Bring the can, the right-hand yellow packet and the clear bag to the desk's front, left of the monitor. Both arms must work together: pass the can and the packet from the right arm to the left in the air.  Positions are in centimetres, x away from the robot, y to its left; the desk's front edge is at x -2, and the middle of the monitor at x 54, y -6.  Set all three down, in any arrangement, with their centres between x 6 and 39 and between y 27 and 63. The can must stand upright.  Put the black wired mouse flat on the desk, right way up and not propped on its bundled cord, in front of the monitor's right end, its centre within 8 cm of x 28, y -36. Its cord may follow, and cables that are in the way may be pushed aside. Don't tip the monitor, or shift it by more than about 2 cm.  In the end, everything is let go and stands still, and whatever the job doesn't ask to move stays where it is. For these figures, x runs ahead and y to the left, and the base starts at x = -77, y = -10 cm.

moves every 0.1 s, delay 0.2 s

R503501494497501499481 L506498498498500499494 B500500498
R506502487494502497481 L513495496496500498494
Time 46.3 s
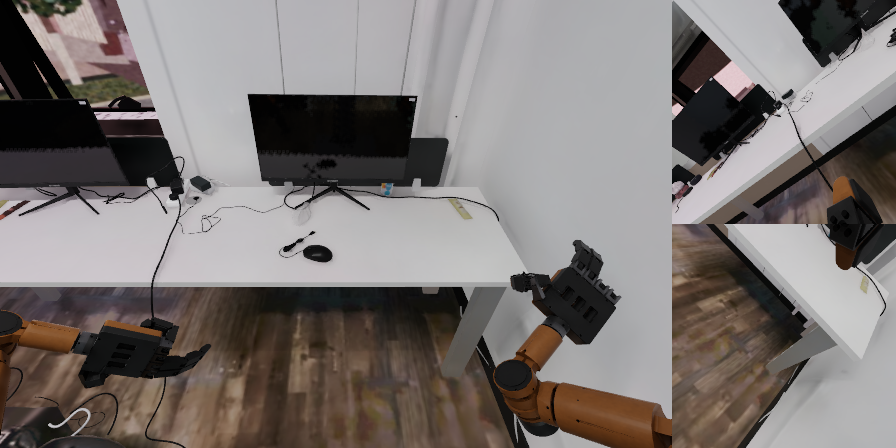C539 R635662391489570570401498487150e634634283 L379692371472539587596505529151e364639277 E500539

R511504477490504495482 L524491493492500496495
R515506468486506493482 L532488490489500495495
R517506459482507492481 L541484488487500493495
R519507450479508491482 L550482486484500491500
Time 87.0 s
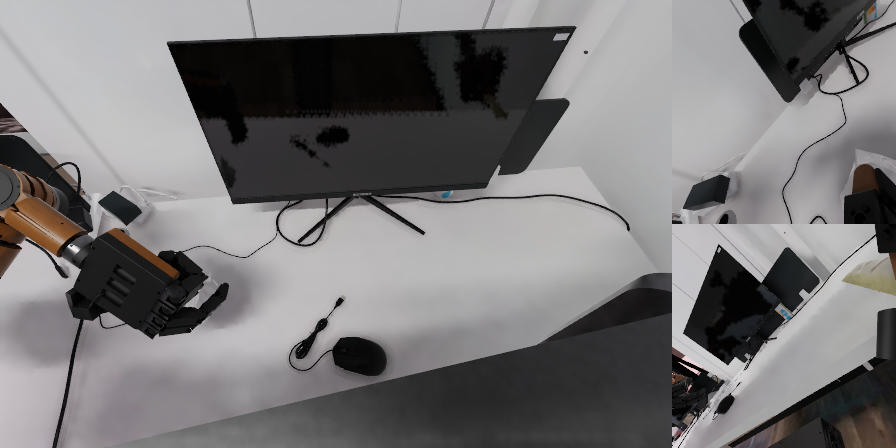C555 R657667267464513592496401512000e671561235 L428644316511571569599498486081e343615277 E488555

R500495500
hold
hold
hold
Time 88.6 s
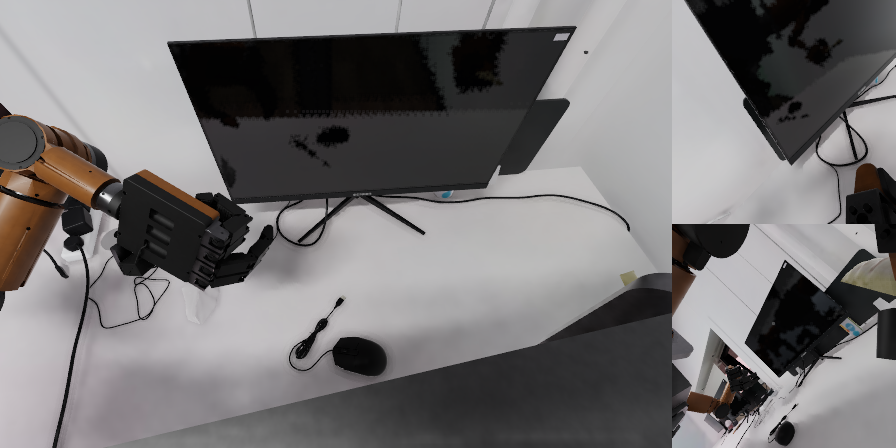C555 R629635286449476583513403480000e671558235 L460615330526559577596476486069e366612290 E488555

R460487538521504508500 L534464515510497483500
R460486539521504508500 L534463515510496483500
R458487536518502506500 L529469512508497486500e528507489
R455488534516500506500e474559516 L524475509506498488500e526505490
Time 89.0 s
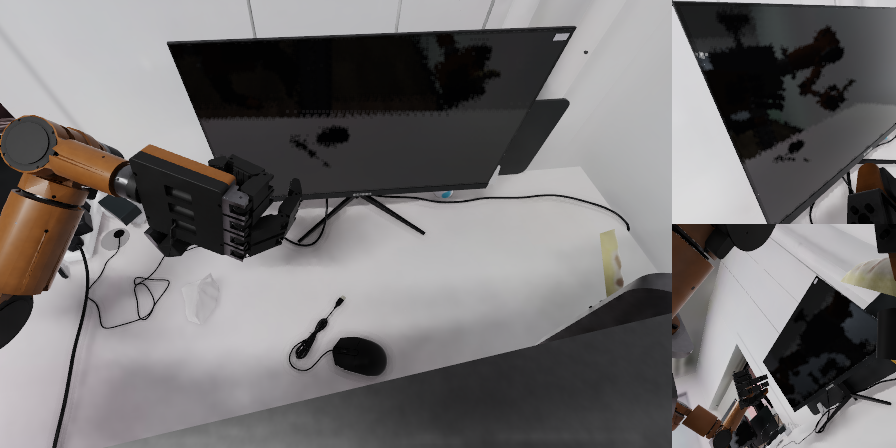C555 R612629303457446573521416450000e661579232 L476597337534537586588454485064e375614288 E488555

R453489529511496505500e479554522 L517483506504498491500
R450491525507493503500 L511490504502499495500
R449493521504491501500 L505495502
R447493518501488500500
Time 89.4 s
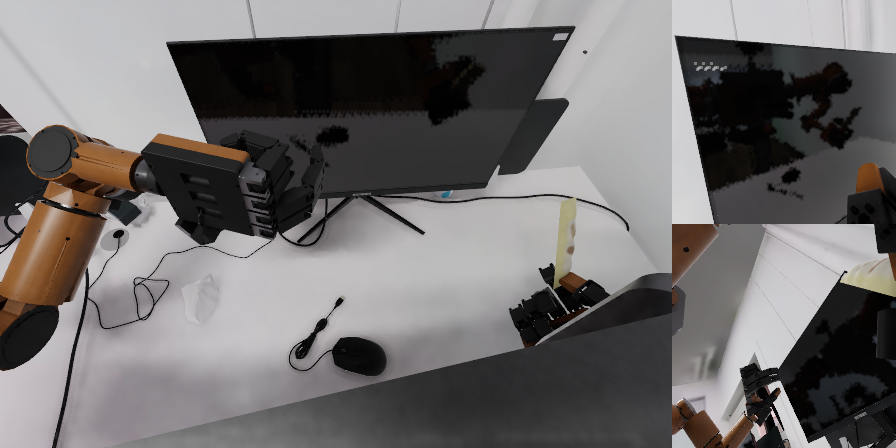C555 R591624316457433560528427438000e651599238 L483589341536526589581444484064e383616285 E488555

R448493517500488501500e486530525
R447494517500488500500e484532530
R444493517501487500500
R446493517500488500500
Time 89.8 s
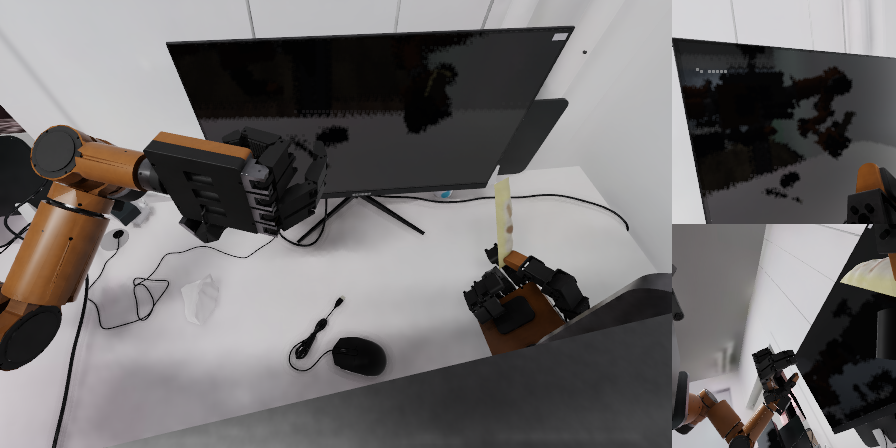C555 R567622324445433550538427444000e643611245 L484589341536526589581443484064e384616285 E488555

R448493517500488500500
R446493517500488500500e477525534
R447493517500488500500e475525540
R444491517500487500500
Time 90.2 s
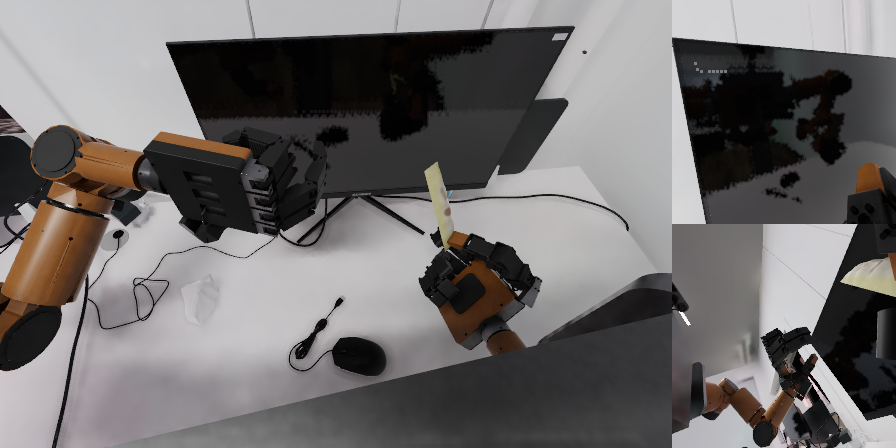C555 R540620332434434537548425454000e632621256 L484589341536526589581443483064e384616285 E488555

R446492517500487500500
R446493518500488500500e471515541
R447493517500488500500e470513548
R446491516501487500500
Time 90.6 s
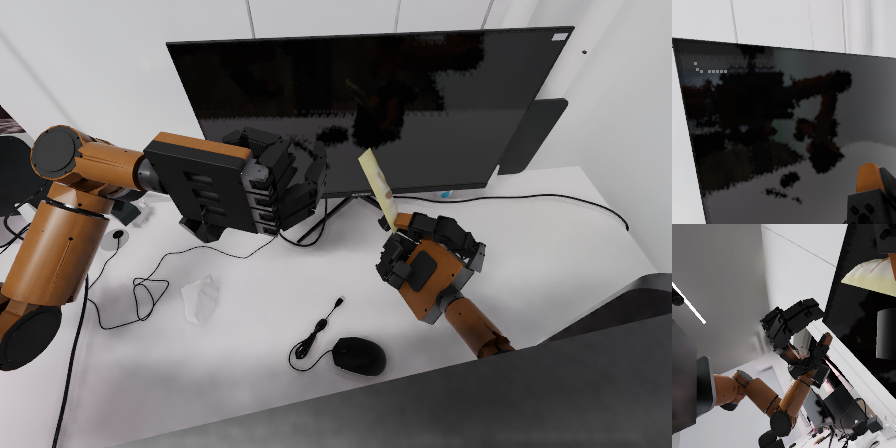C555 R519618339428436526554424463000e622627269 L484589341536526589581443483064e384616285 E488555

R456493515500490499500
R465494512500492500500e479501537
R474496508500494500500e485500538
R483496505501496499500
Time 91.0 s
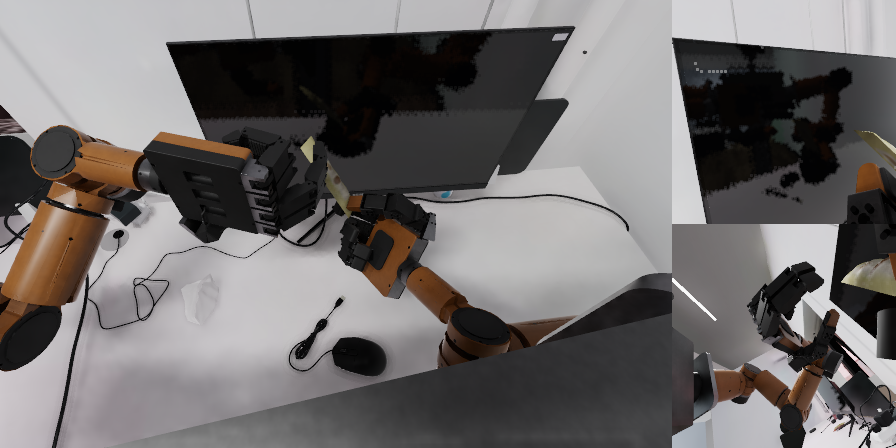C555 R499616345425436514559424473000e611630283 L484589341536526589581443483064e384616285 E488555

R491498502
Re499500508
Re500500507
hold
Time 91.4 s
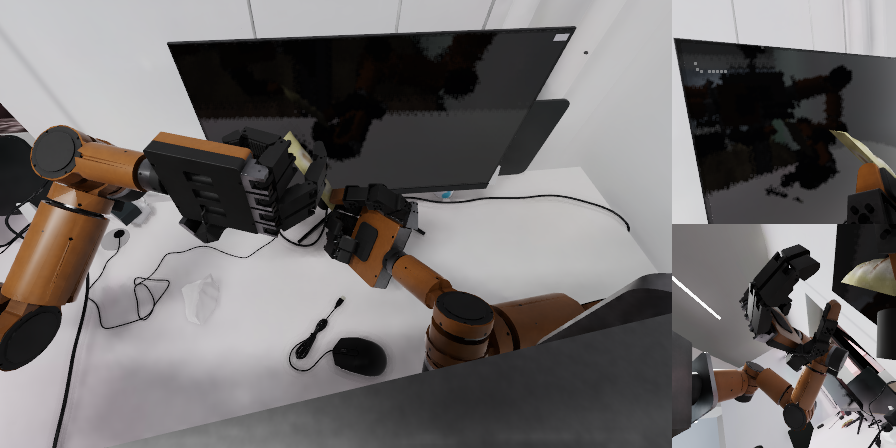C555 R495615346424436511560424475000e608630291 L484589341536526589581443484064e384616285 E488555

hold
hold
L500501505500500499500
L500502509500501498500
L502504513500502497487
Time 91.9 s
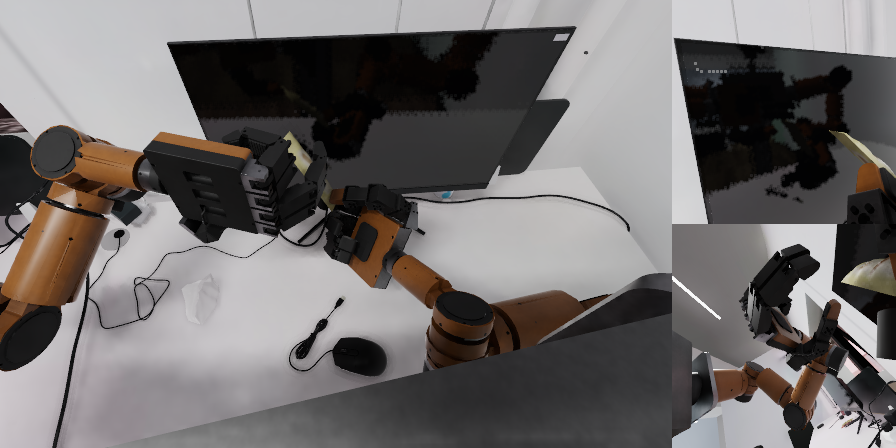C555 R495615346424436511560424474000e608630293 L483589341537526590580443483064e384615285 E488555

L503506516500502497487
L505507518499502497495
L507508520499502497495
L507507516
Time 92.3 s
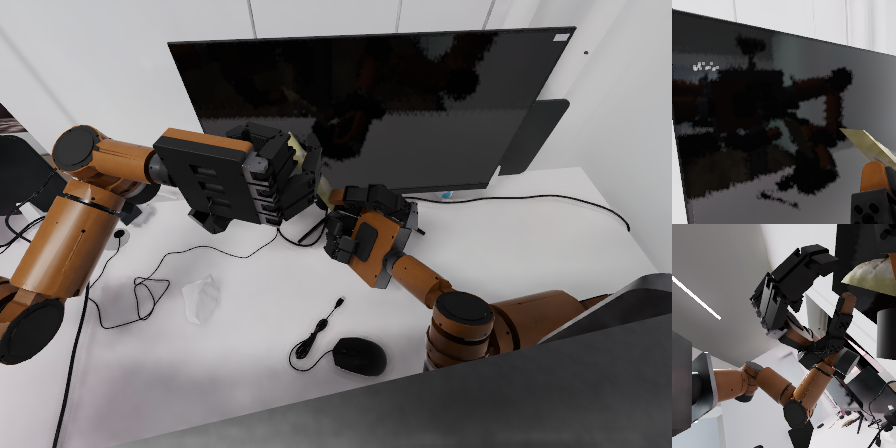C555 R495615346424436511560424475000e608630293 L485592348540524588577439481046e386613287 E488555

L507505511
L505504507
L504503505
L502501502500500500462
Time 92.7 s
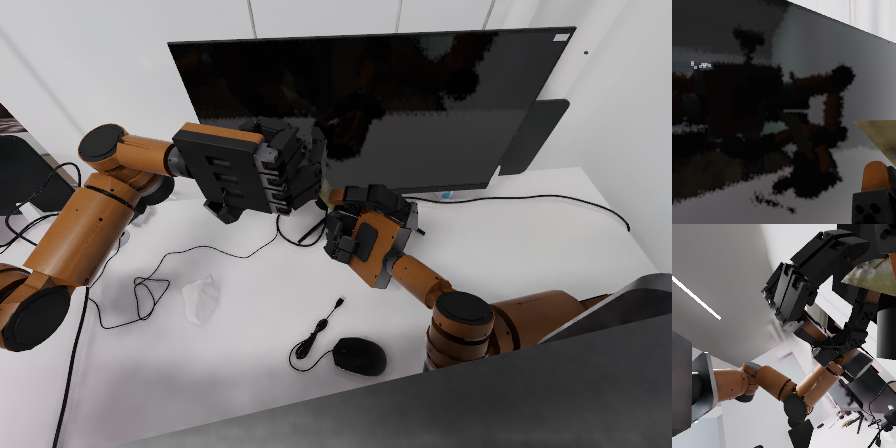C555 R495615346424436511560424474000e608630293 L488595354542524588576438481045e389610290 E488555

L500500500500500500462
hold
L500500500500500500505
hold
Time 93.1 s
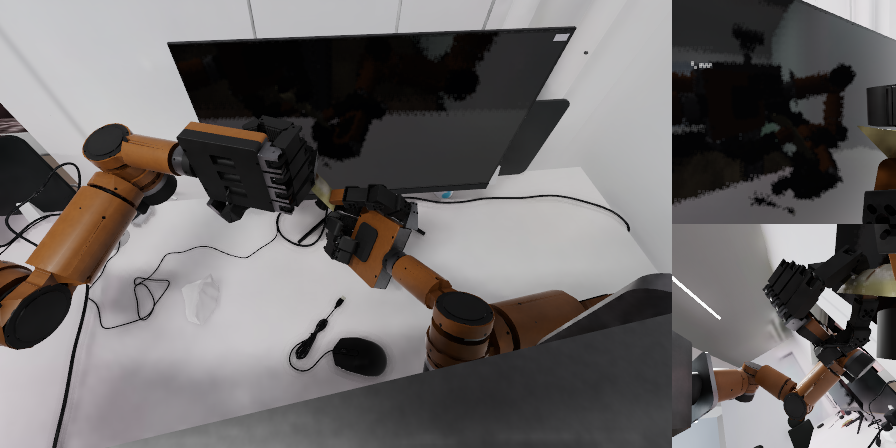C555 R495615346424436511560424475000e608630293 L488595354542524588576438481003e389610290 E488555

hold
hold
hold
hold
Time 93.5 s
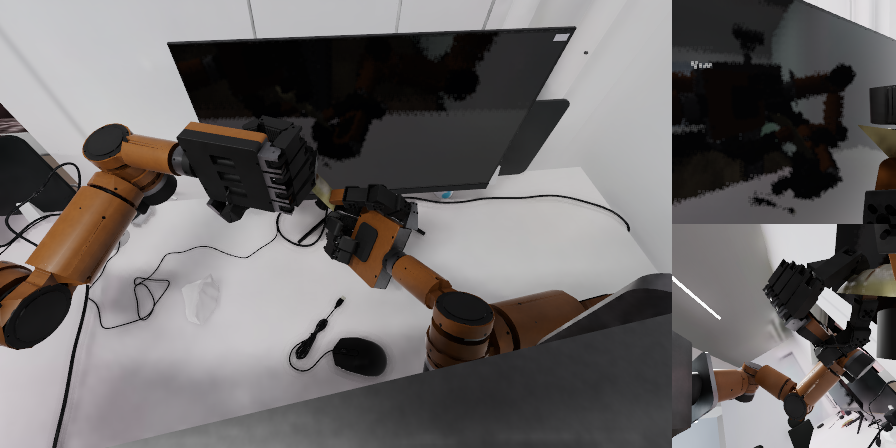C555 R495615346424436511560424475000e608630293 L488595354542524588576438481003e389610290 E488555

hold
hold
hold
R500500500500500500540
R500500500500500500540
R500500500500500500520
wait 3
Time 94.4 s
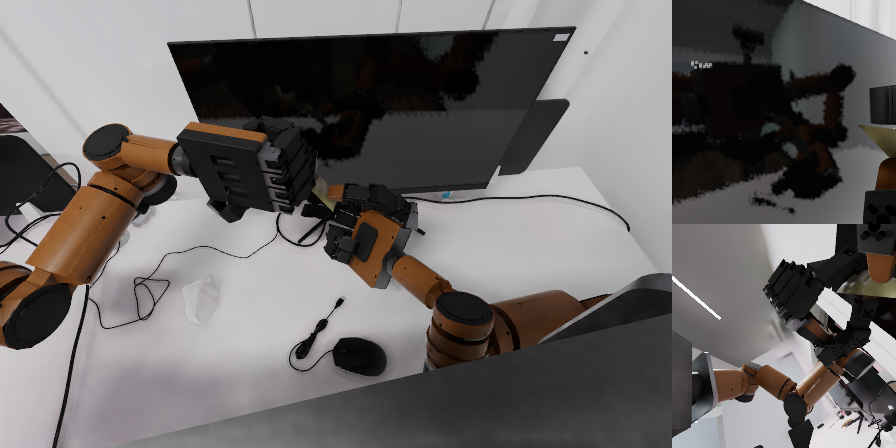C555 R495615346424436511560424475045e608630293 L488595354542524588576438481003e389610290 E488555

hold
R503503499
R505506498
R510511496e512500511
R514514494e517500513
R520514492500499500505 L497503496499500501500
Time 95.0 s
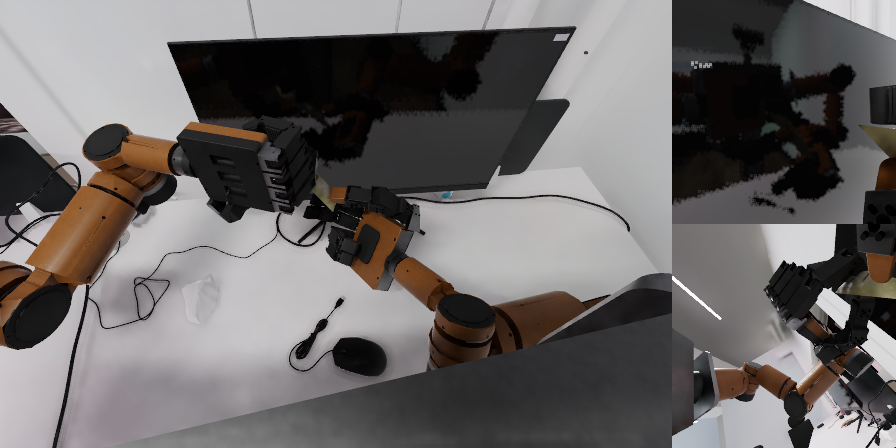C555 R498617345424436512560424475045e612630293 L488595354542524588576438481003e389610290 E488555

R526515491499499501505 L493506492497500503500
R526514493495498503509 L486512485494501507500
R525511496491496505508 L481516479493501509500
R520509500487494509511 L476521472491500511500
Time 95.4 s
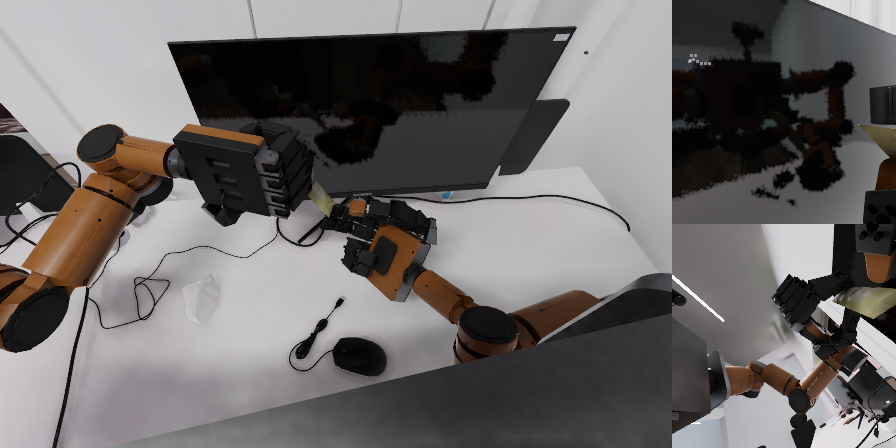C555 R507623341426434512563425478055e623629295 L485597350541531586579441484003e386612289 E488555

R515508503485493511509 L471526467489501513500
R511507506482491513511 L469527466488501514500
R508507508480491514508 L468527465488501515500
R508507509480491514511 L468527464488501515500
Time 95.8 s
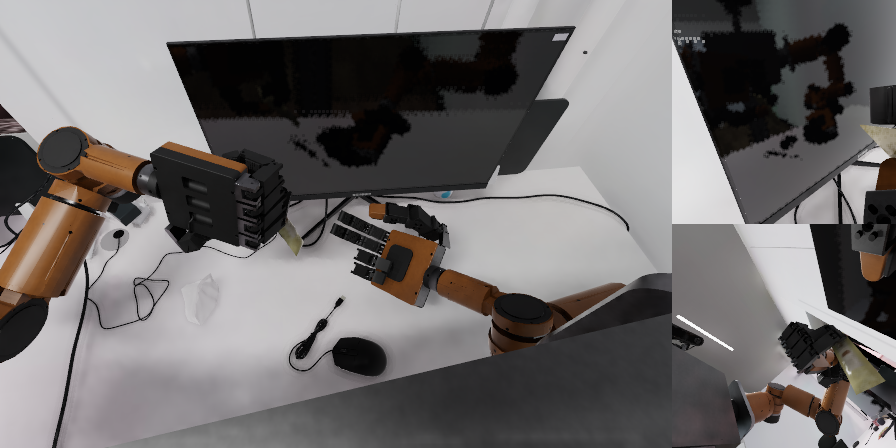C555 R514626342436426521576435504073e639626299 L473608336533553578589456492003e376615287 E488555

R507507509480490515508 L468528465487501515500
R508507509481491514511e526487509 L468528465487501515500
R508508509481491513508e521488506 L469527466488501515500
R507508509480491515511 L468529465487501515500
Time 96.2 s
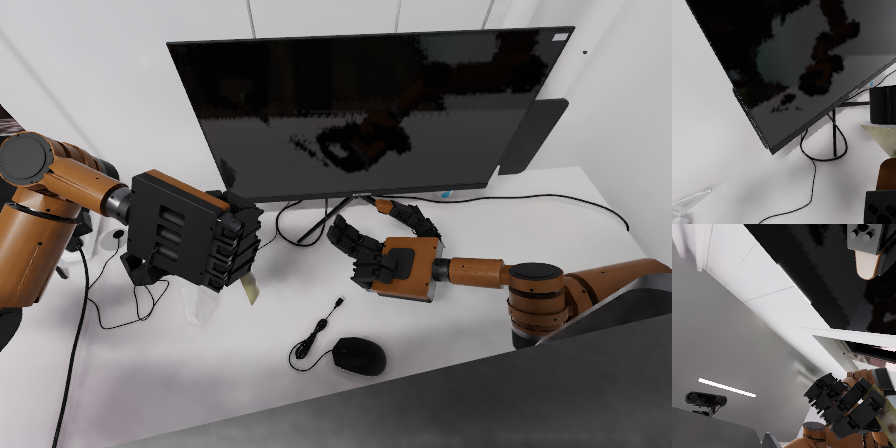C555 R516629345449422537586460533090e651621305 L459620320519574564597477497003e367616285 E488555

R508507509480491515509 L468530466486500514500
R512508509482493513511 L469530466486499514500
R516507510485496511508 L470530467486499515500
R525508511487502509511 L469531466485499515500
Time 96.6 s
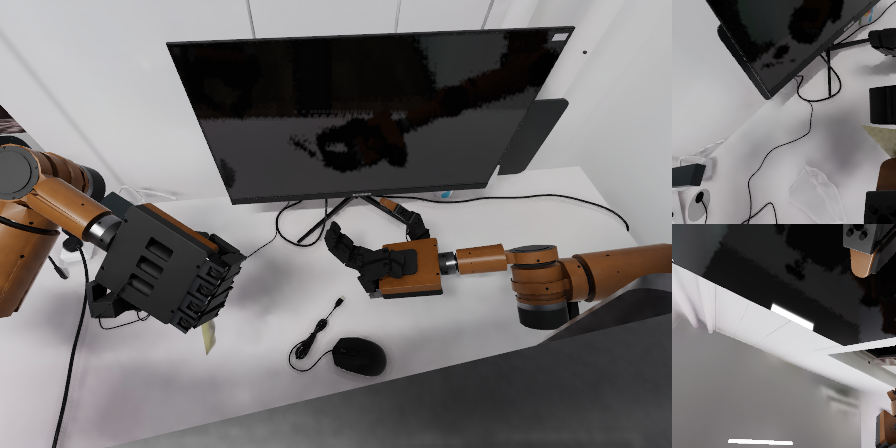C555 R520632348461425554585493552107e658617306 L445633305501589547600499500003e359617282 E488555

R533508512490508506508 L469530467485499514500
R543507512493514503511 L469530468486499514500
R551508513496518500509 L470530468486499514500e492506486
R556509513497520499511 L475525472488499512500e495506487
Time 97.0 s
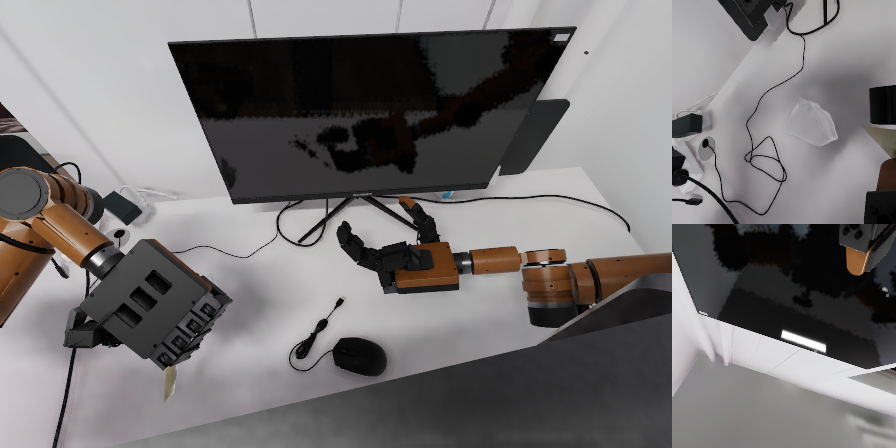C555 R534634354475431568590509542124e663615295 L431646290479594525598522499003e354619277 E488555

R557507513497521498508 L480520477490499509500
R557507514497522498511 L486515485493500507500
R557508513497522498509 L490510490495500505500
R556508514497521499509 L496504495
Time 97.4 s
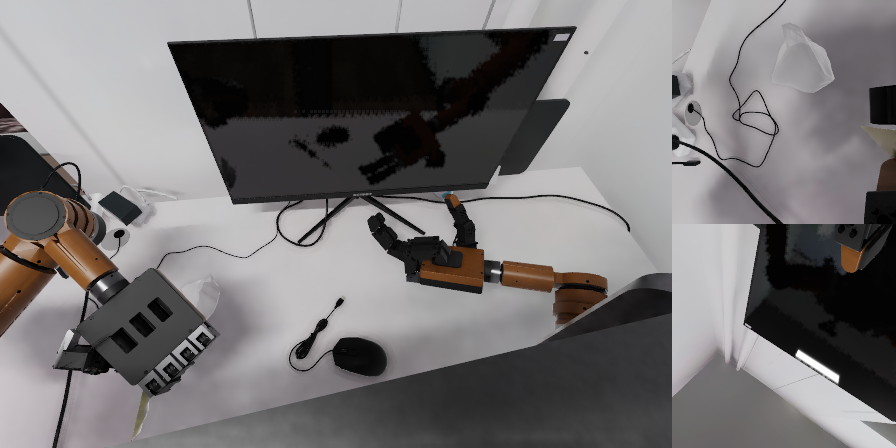C555 R558637359496434575599507512141e663612268 L422655280464593510593536496003e351620273 E488555

R556507513498521499506 L499501498
R548506511498518498500
R539505509498515499500
R527503506499510500500
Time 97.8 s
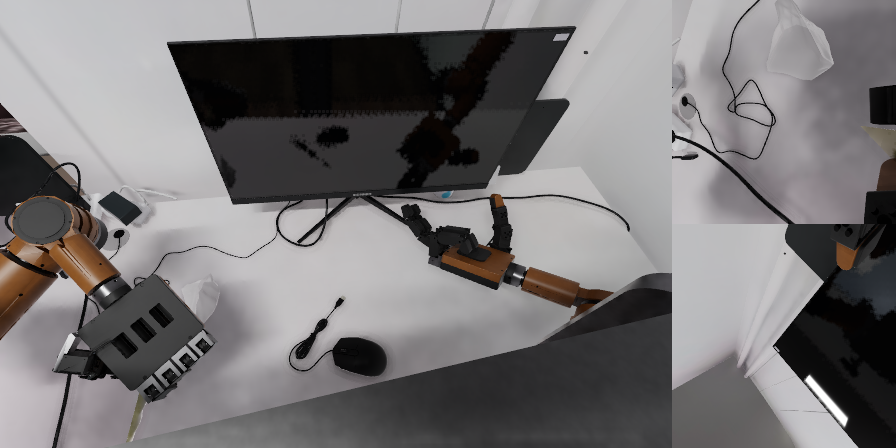C555 R583640365519436574598505479150e654608247 L421656279463592508593538495003e351620272 E488555

R517503504499507500500
R509502502500503499500
R502500500
hold
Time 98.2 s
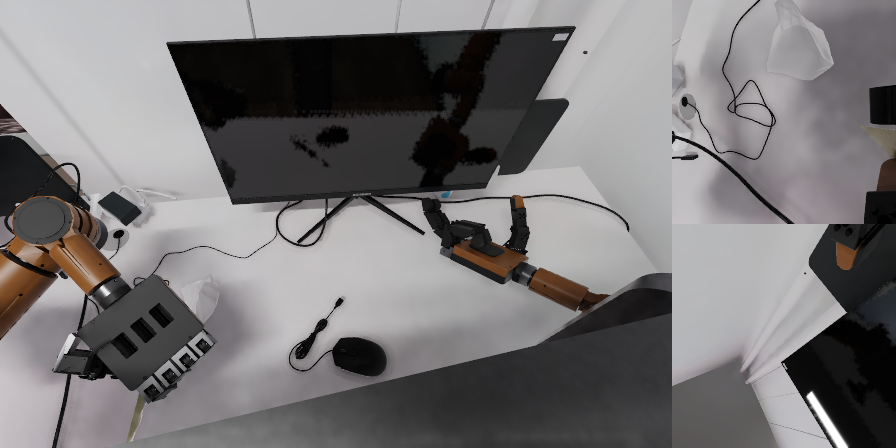C555 R590641367525436573596504471150e650608242 L421656279463592508593538495003e351620272 E488555

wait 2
R500501505 L500503500
R500502509499500501500 L500506501500500498500
R500502515 L500510501499500497500
R499502520500499501500 L499513500498500498500
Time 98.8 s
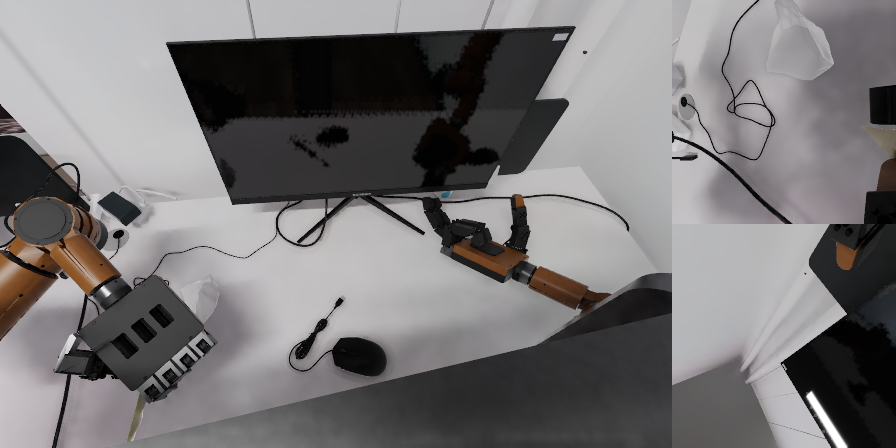C555 R590641369525437574596504471150e650609245 L421658279464593509593536495003e351621271 E488555

R498503525 L499515500498500498500
R498503529500500501500 L500516501498500497500
R499501527 L500513500
R500501523 L500510499
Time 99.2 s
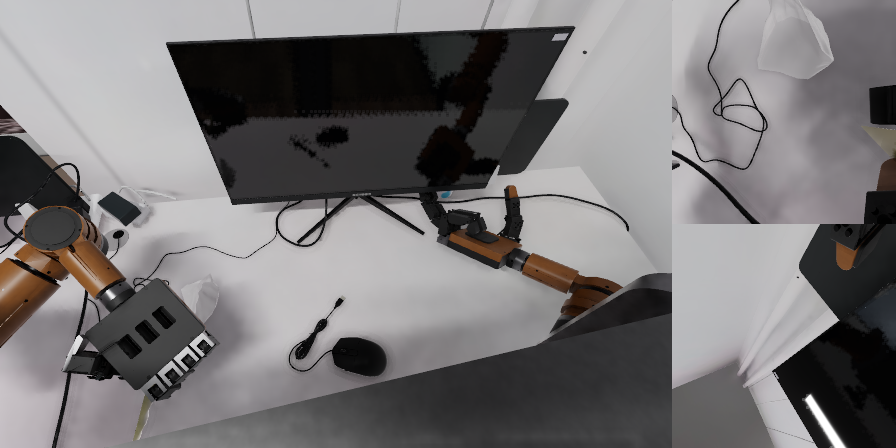C555 R589643379525438574596506472150e652614253 L421664280468595506595532494003e350622269 E488555

R503501517 L500506500
R506500512 L500504500
R509500507 L500502500500500499518
R511500504 L500500500500500499518
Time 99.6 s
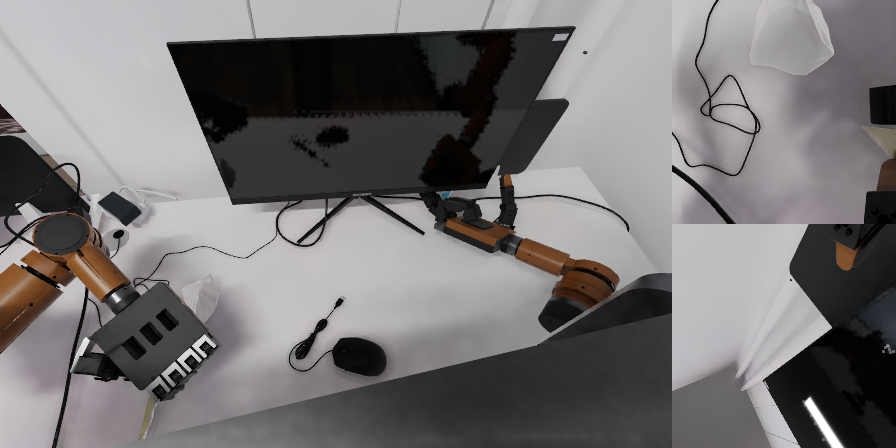C555 R591643387526438574596506472150e655617260 L421667280469595506595532494009e350622268 E488555

R512500502 L500500500500500500523
R513500501 L500500500500500500517
R513500501 L500499500500500500517
R513500501 L501498500500500500511
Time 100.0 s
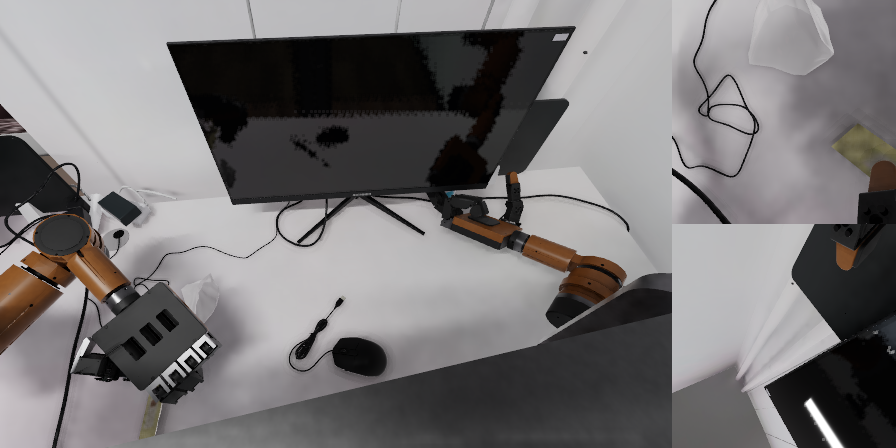C555 R595643388526438574596506472150e658615262 L421667280469595506595531494040e350622268 E488555

R514501502 L505498500
R513501502 L508497499
R513500501 L513496499
R514500501 L517495499
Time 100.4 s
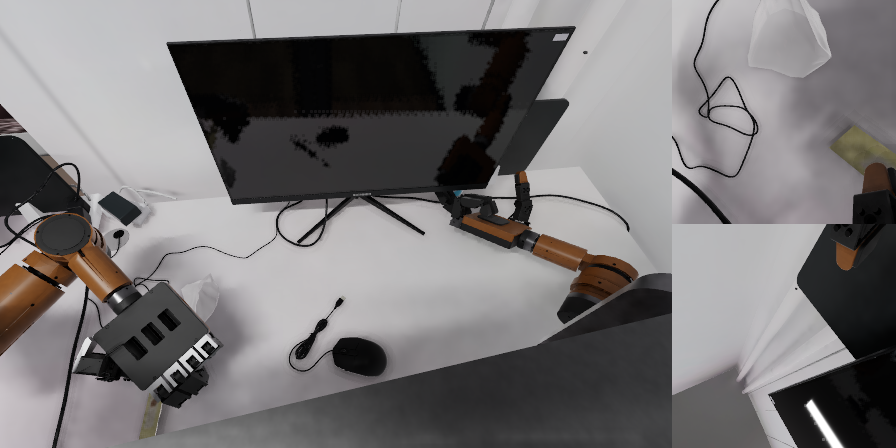C555 R601643389526438574596506472150e662613263 L422666279469595506595531494051e352622269 E488555

R514500501 L518489499
R513500501 L518484499
R513500501 L516478499
R514501502 L513473499
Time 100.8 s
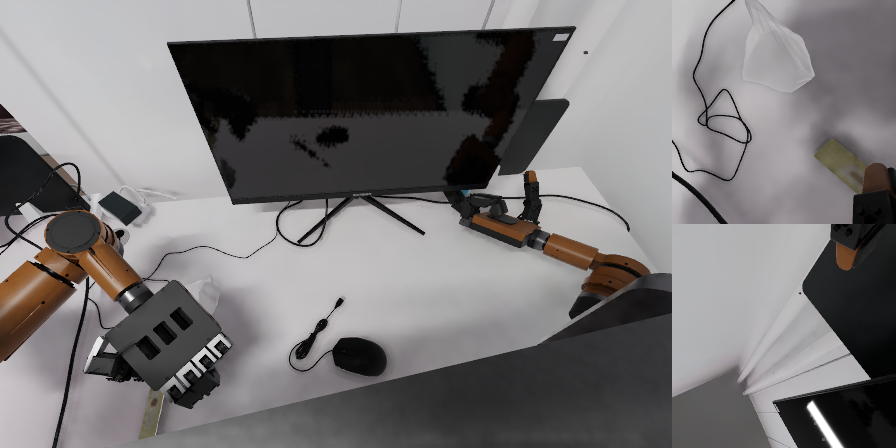C555 R608643389526438574596506472150e667610264 L430660279469595505595532494051e357622271 E488555

R514501502 L509473500
R513500501 L506475500
R510500501 L504482501
R509500501 L503487501
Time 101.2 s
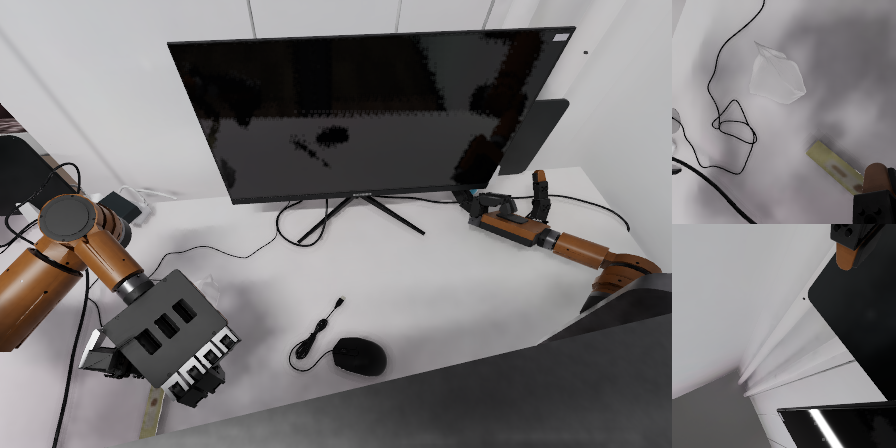C555 R613643390526438574596506472150e669607265 L434650278469595505595532494051e360622274 E488555

R507500500 L501494500
R505500500
R500500499
R497500496
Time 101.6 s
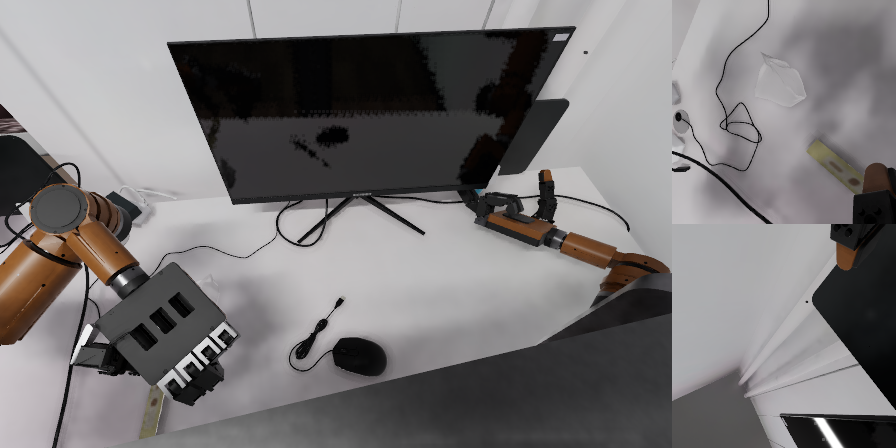C555 R616643390526438574596506472150e671606264 L434647278469595506595531494051e361621276 E488555

R497500490
R497500484
R499500477
R502501472499499501500
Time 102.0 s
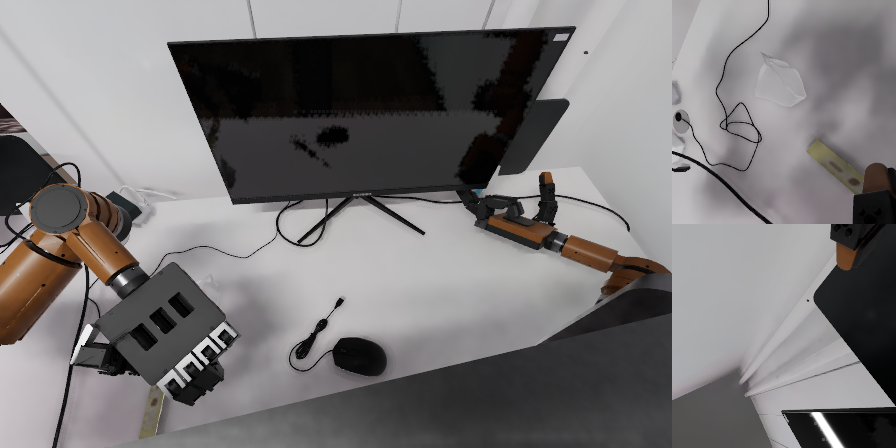C555 R614643386525437574596506472150e671604261 L434647278469595506595531494051e361621276 E488555

R506503472495496501486
R508505475493494501486
R509507482489491502490
R510510488485488503490
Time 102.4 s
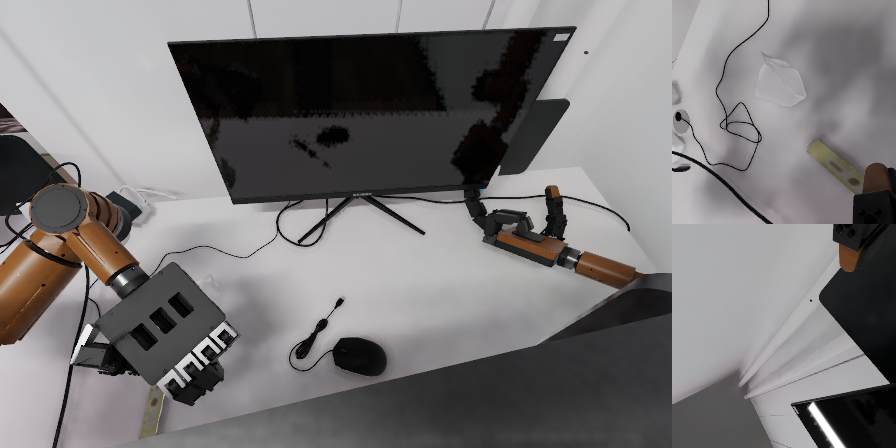C555 R616644374523442578597506477136e677594260 L434647278469595506595531494051e361621276 E488555

R510511494482483504490
R511513498480481504490
R510513501481481503489
R509513502481482503490 Le495497503
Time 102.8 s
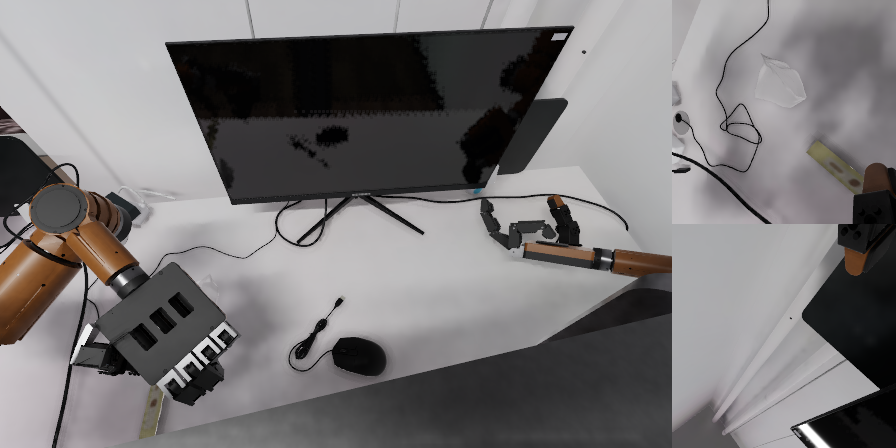C555 R621649371507468595599511497115e690577278 L434647278469595506595531494051e361621276 E488555

R503512507484483502490 Le495497503
R498511513487483501490
R491509519491485500489
R486507526493486500489
